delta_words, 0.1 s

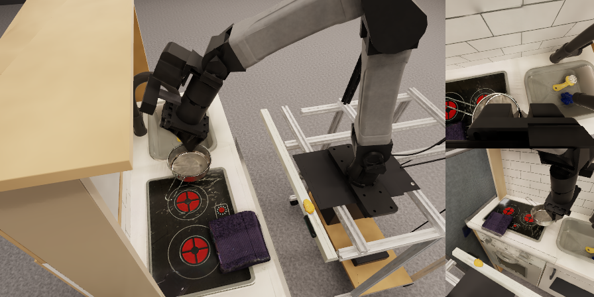R -75 480 430, -46 89 -2, -3 1 100, 4. Camera 612, 0 75 66, 100 0 0

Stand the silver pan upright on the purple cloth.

R right 2 down 4 near 1 tipright 1 close 4
